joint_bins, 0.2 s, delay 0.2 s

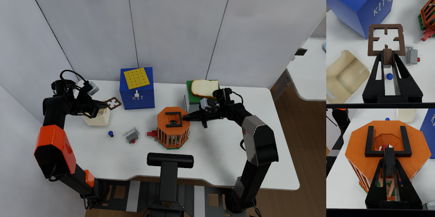R joints 16 108 -77 25 72 -56, 296 -76 186, -11 96 -27, 99 11 0, 12. L joints 13 91 -88 54 -42 45, 318 291 226, 52 -56 -64, -70 -71 4, 12. Camera -150 5 933, 55 3 -84, 6 -100 0

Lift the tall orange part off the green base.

128 128 128 128 128 128 0 137 129 141 112 135 123 0
